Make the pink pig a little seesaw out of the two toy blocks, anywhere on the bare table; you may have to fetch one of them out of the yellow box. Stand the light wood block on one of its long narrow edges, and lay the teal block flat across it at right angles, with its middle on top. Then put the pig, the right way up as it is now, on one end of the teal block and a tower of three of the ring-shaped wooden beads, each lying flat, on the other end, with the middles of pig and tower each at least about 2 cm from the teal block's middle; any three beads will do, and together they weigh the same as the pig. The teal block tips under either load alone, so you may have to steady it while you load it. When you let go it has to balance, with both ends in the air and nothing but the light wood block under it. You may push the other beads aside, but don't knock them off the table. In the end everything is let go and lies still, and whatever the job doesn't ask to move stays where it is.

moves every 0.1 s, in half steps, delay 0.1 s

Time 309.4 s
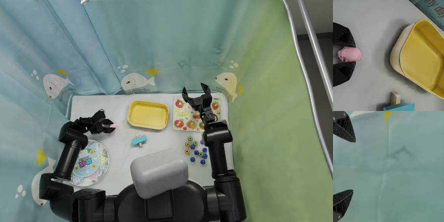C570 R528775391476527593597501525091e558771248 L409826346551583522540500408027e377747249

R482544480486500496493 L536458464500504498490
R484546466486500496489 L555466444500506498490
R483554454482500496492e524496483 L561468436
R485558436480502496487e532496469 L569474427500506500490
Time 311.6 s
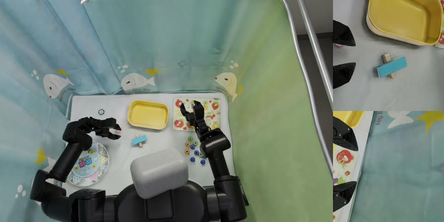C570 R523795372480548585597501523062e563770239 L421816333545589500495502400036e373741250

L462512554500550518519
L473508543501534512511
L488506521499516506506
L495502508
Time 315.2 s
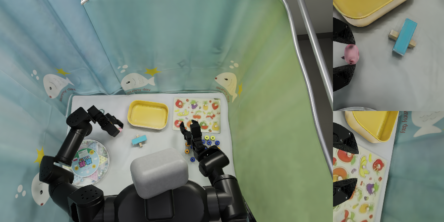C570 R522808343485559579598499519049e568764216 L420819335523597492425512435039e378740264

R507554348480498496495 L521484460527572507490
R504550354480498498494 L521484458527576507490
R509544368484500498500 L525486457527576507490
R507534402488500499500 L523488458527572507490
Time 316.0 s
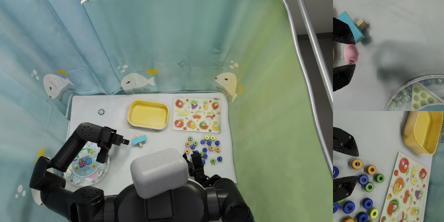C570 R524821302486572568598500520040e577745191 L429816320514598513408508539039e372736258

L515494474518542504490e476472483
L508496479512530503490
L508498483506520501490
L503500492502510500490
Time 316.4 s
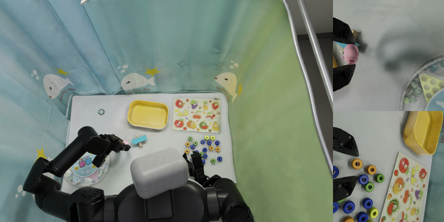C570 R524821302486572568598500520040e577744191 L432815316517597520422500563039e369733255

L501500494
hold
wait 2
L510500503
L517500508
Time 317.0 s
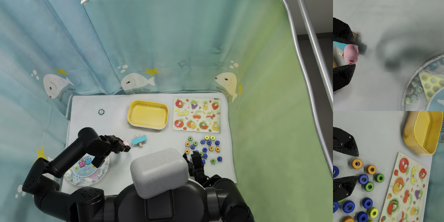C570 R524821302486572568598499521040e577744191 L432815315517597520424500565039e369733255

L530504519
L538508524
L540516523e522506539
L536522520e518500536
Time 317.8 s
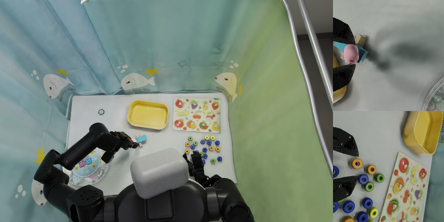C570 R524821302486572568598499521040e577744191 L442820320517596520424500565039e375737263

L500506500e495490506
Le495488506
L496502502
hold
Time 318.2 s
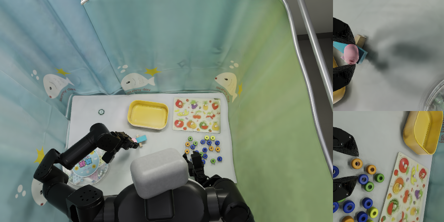C570 R524821302486572568598499520040e577745191 L442821320517596520424500565039e375736264

hold
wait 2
R496508504500510502500
R491514507500520502500
R483528508498524502500
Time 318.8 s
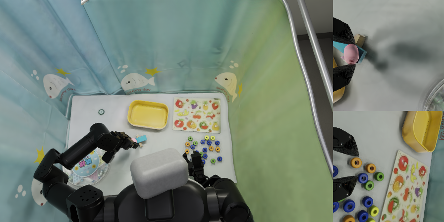C570 R524822303490572569599499516040e575746191 L442821320517597520424500565039e375736264

R483536510498524502500
R487532511500514502500e482526518
R493526507e513518526
R497522508
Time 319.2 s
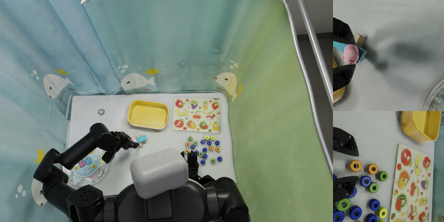C570 R522827305498572570600500502040e567751192 L442821320517597520424500565039e375736264

R495522506
R497516506
R498510504e514508518
R496504504500500500476e518506518
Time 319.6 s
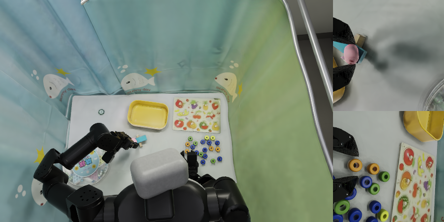C570 R522831306498572570600500503040e568752195 L442821320517597520424500565039e375736264

R496504502500498500476
R496502500498500500483
R498502498498500500492
R498502498500500500492
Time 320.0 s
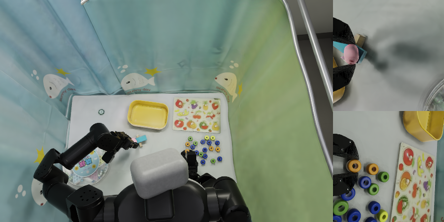C570 R522831307498572570600500503026e570753196 L442821320517597520424500565039e375736264

R498502498500500502492
R498504498
hold
hold
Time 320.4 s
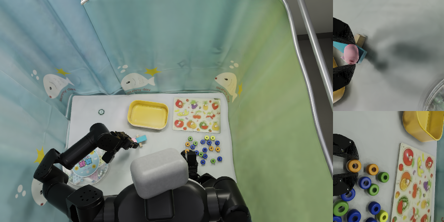C570 R522831307498572570600500503026e571753196 L442821320517597520424500565039e375736264

hold
R500490498
R500476498
R489458507502496500490
R478446514504492502490
R432448531507476507490
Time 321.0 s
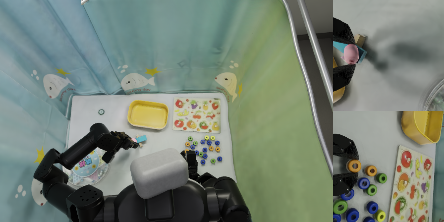C570 R520826306496572569600500505026e572753198 L442821320517597520424500565039e375736264

R392456546511460509490
R365458557513446510490
R354458562513438510490
R361462557511436507490
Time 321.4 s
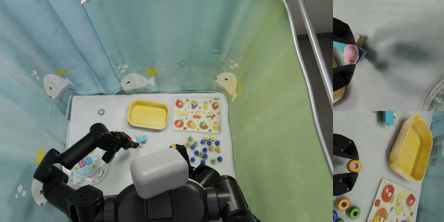C570 R497819313469568567593506537026e575759212 L442821320517597520424500565039e375736264

R373466552510436501490
R399476539507440495490
R420480529505444492490
R450492517503452490490
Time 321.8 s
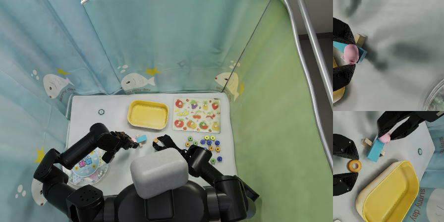C570 R473815320442566547566505575026e575766240 L442821320517597520424500565039e375736264

R471498509502460486490
R486502502501474488490
R491496505503484492490
R498500500500492496490
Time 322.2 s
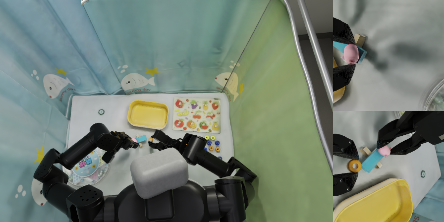C570 R467815320437571532546501589026e576764258 L442821320517597520424500565039e375736264

R500496504
hold
hold
hold
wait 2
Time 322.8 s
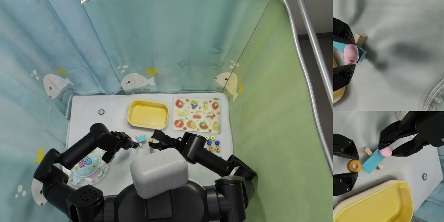C570 R467815320438572530544500590026e576763260 L442821320517597520424500565039e375736264

hold
R492500503
R485500506
R470500513
R462502516
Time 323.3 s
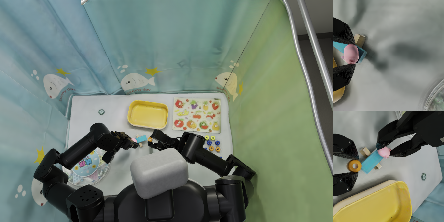C570 R465815321437572530544500590026e574764261 L442821320517597520424500565039e375736264

R458506517
R458512517
R466514514
R473514511
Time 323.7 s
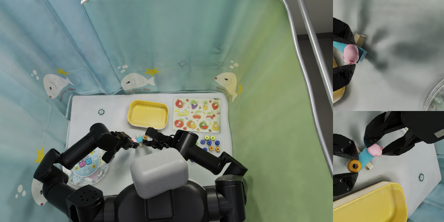C570 R457817325437572530544500590026e567765264 L442821320517597520424500565039e375736264

R485516506
R494514501
R498510500
R498508500
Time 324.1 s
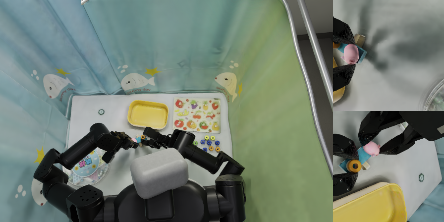C570 R454820326437572531544500590026e564766265 L442821320517597520424500565039e375736264

R498504498
hold
hold
hold
R498500498500500500514
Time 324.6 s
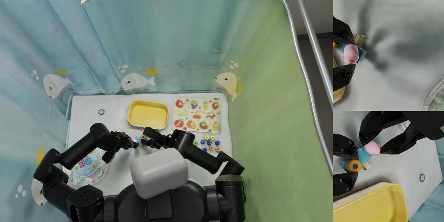C570 R454821326438572531544500590026e564766265 L442821320517597520424500565039e375736264

R498500500500500500513
R498500500500500500510
hold
R506492499
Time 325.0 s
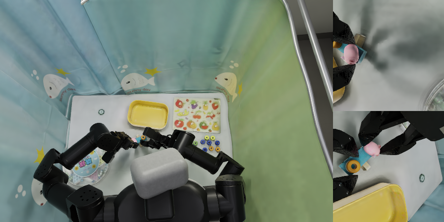C570 R454821326437572530544500590037e564766265 L442821320517597520424500565039e375736264

R513482495
R523470493
R531466491500504500500
R551476490498516498500
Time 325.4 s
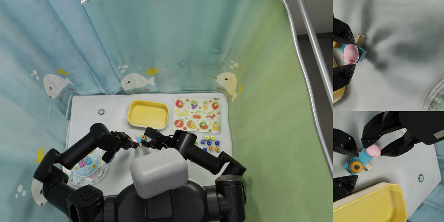C570 R457817324438572531544500590037e566766263 L442821320517597520424500565039e375736264

R566488487496524498500
R587498480494534497500
R603500477492542497500
R618508471490548497500
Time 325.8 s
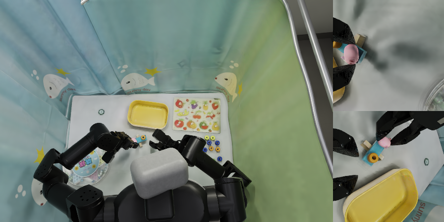C570 R473814322447574541561500579037e570767250 L442821320517597520424500565039e375736264

R628508472490552497500
R633516467490554497500
R634518469490556497500
R631522466491554495500
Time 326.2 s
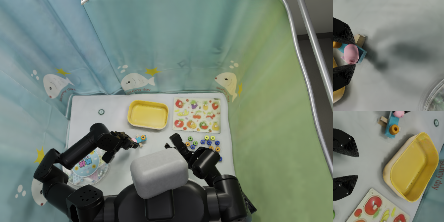C570 R499816317468578553586501550037e569766224 L442821320517597520424500565039e375736264

R626520470492550495500e490468408
R608520472492544497500e498470431
R597520477492538497500
R566514485494526497500
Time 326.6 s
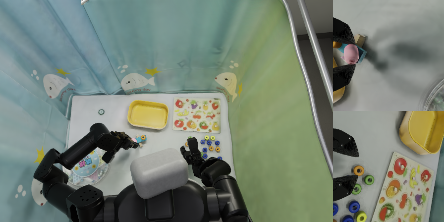C570 R523820312489582556598501518037e567761207 L442821320517597520424500565039e375736264

R545508491498518498500
R519502496500508500500e511492493
R506502497e516496502
hold
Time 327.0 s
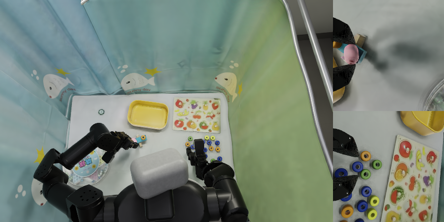C570 R530821310496583556600500507037e565759202 L442821320517597520424500565039e375736264

hold
hold
R501510506
R501522508
R499536510
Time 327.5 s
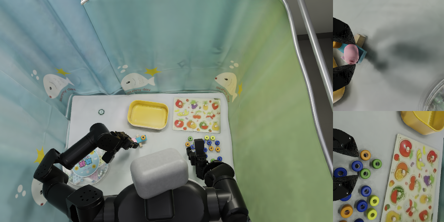C570 R531822310496583556600500507037e567759203 L442821320517597520424500565039e375736264

R499544512e524504521
R499536508e526502521
R500526504
R498516504
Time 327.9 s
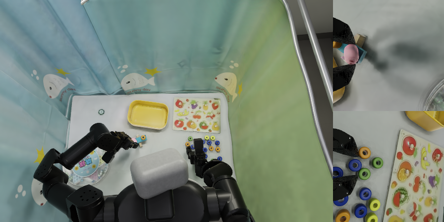C570 R531830312496583556600500507037e570759206 L442821320517597520424500565039e375736264

R500512504
R500506502500500500479
R500502502500500500479e515498510
R500500502500500500484e517498508
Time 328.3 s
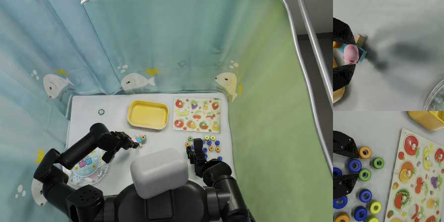C570 R531832313496583556600500507029e570760207 L442821320517597520424500565039e375736264

R500500500500498500492
R498500500500500500492
R500500500500500500492
hold
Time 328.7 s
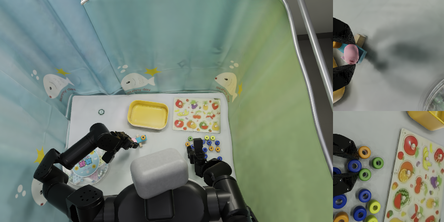C570 R531832313496583556600500508025e572759208 L442821320517597520424500565039e375736264

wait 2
R500490500
R500478500
R496462504502498502490
R487454505
R452450515505488507490
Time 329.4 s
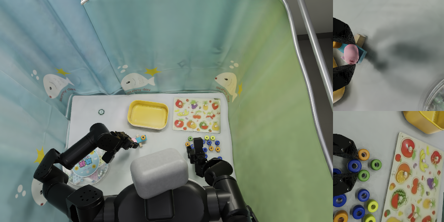C570 R530827313495583555600500509025e572760209 L442821320517597520424500565039e375736264

R416450527509478511490e507518543
R379448535510468515490
R357448538510460517490
R342446541512452517490
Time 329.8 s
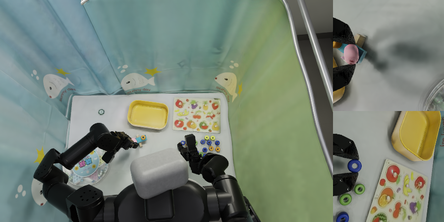C570 R510817318477579557596508527025e572763218 L442821320517597520424500565039e375736264

R342446543512448517490
R353450540513444513490
R363456537511444507490
R390470528510446499490
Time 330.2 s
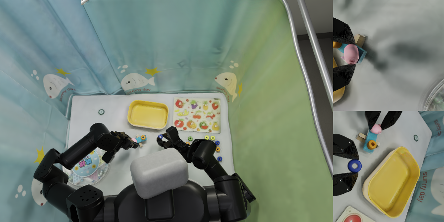C570 R478807324447571547577516562025e571767242 L442821320517597520424500565039e375736264

R407476524510446497490
R438494513507450489490
R461504510508454485490
R484514502506458481490
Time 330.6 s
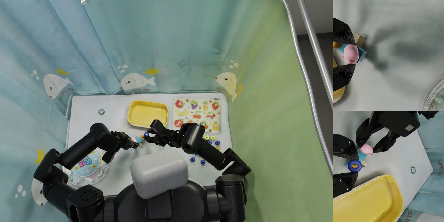C570 R461804326435571527548511587025e569763269 L442821320517597520424500565039e375736264

R502522498507462477490
R515524494506468479490
R521524492504474480490
R519520494504484484490
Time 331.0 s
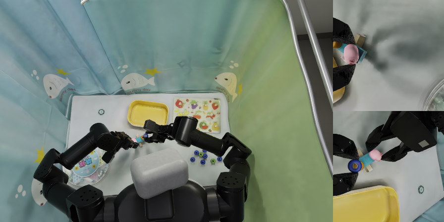C570 R461808324440579513525503597025e570753284 L442821320517597520424500565039e375736264

R514512498503490488490
R508508499501494494490e506482517
R504502504e507488511
R504500504
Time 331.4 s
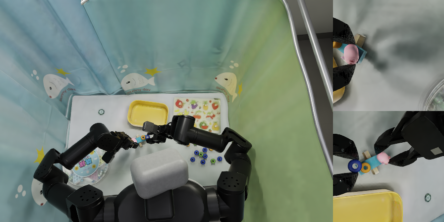C570 R463810323445583510518500598025e570749289 L442821320517597520424500565039e375736264

hold
hold
R494500501
R486500502
R471504505
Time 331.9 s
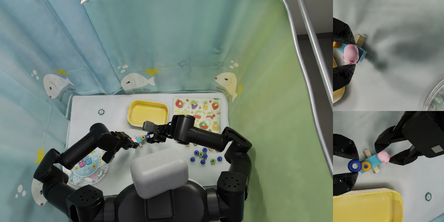C570 R463811324445583510518500598025e570749290 L442821320517597520424500565039e375736264

R463510508
R465516506
R471520505
R484520502
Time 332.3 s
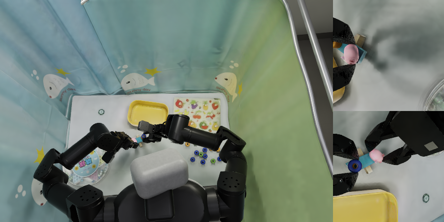C570 R456813325445583510518500598025e564750291 L442821320517597520424500565039e375736264

R494514501
R498510500
R498508498
R498506498
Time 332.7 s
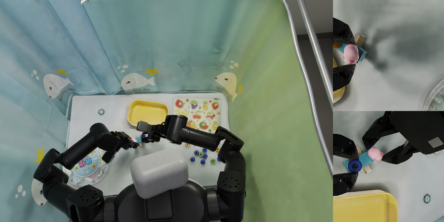C570 R455816326445583510518500598025e563751291 L442821320517597520424500565039e375736264

hold
hold
hold
hold
R498500500500500500514
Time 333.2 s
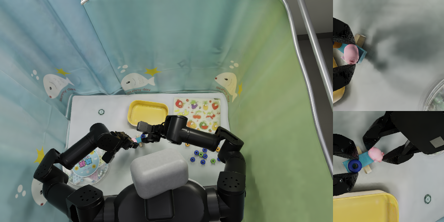C570 R455816326445583510518500598025e563751291 L442821320517597520424500565038e375736264

R498498500500500500513
R498498500500500500510
hold
R506490499
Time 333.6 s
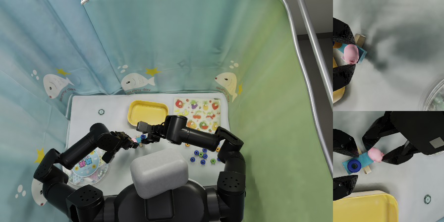C570 R455816325445583510518500598037e563751291 L442821320517597520424500565038e375736264

R510480499
R518466502502504502500
R526460505504508504500
R534468516509526509500
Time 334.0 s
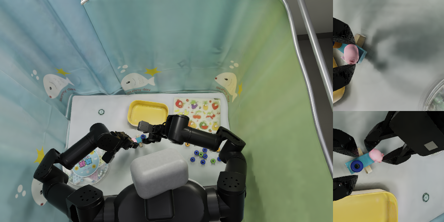C570 R457811325445583512520499598037e565752289 L442821320517597520424500565038e375736264

R542480523513540511500
R559492515510554515500e538554394
R570492518512566517500e535556369
R592506506508574515500
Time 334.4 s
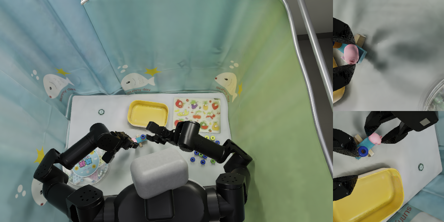C570 R467807332446575539552492585037e571760272 L442821320517597520424500565038e375736264

R602514491504578515500
R612530470495578511500
R619538459489580509500
R625544446483576506500
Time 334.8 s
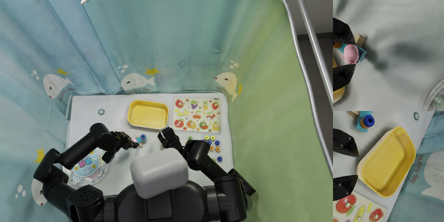C570 R490809331472569566590496543037e571767241 L442821320517597520424500565038e375736264

R622548435477570504500
R612544436476560501500
R600540437477552504500
R576528454484536502500
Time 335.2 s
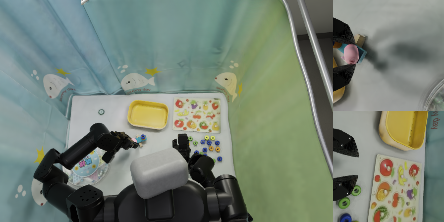C570 R514818320502578562600501496037e564766217 L442821320517597520424500565038e375736264

R550520465486522500500e508490483
R524508485494512499500e516496502
R510504499
hold
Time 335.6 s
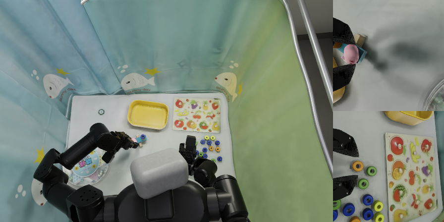C570 R522821314511583555598500481037e563764211 L442821320517597520424500565038e375736264

hold
hold
R502510504
R501522508
R503534510e524502521
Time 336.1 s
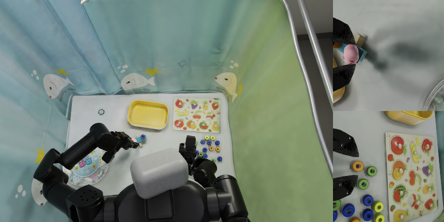C570 R523823315511583555598500481037e564764212 L442821320517597520424500565038e375736264

R503542512e527502525
R503536508
R499524506
R501514506
